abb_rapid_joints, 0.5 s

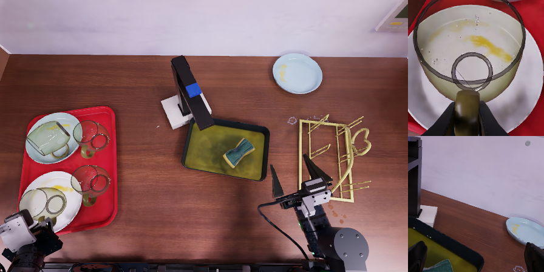R joints -1 29 2 28 -17 -12, 272 -198 208, 96 28 0, 28 -94 22, 74. L joints 80 51 17 -24 35 42, 131 432 75, 64 34 -69, 47 -88 0, 17. Camera 149 -1 707, 36 1 -93, 2 -100 0
T_ROB_R: MoveAbsJ [-1.1,28.9,1.5,27.6,-16.6,-12.1], vmax, fine, tool0;
T_ROB_R: g_MoveTo 74.3;
T_ROB_L: MoveAbsJ [80.1,50.9,17.0,-23.6,35.2,41.6], vmax, fine, tool0;
T_ROB_L: g_MoveTo 17.2;

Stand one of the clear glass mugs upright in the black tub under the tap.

T_ROB_R: MoveAbsJ [-2.9,55.1,9.8,49.7,-33.2,-29.6], vmax, fine, tool0;
T_ROB_R: g_MoveTo 45.7;
T_ROB_L: MoveAbsJ [80.3,46.1,23.9,-33.1,36.4,42.1], vmax, fine, tool0;
T_ROB_L: g_MoveTo 0.0;
